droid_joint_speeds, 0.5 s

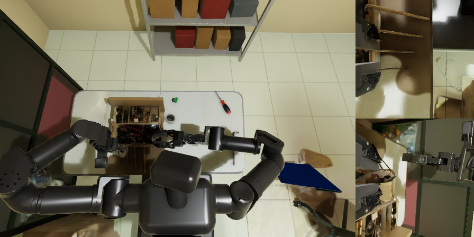R joints 117 -129 -84 -128 -49 3 5, 277 127 234, 5 97 -24, 100 -3 7, 23. L joints -5 117 -19 -132 -20 -47 -49, 215 339 198, -9 -1 -100, -2 100 -1, 21. Camera 70 6 1223, 32 -1 -95, 1 -100 1

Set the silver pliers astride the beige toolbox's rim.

[0.15, -0.07, 0.03, 0.14, 0.17, -0.30, 0.04, 1.00, 0.00, 0.00, 0.00, 0.00, 0.00, 0.00, 0.00, 0.74]
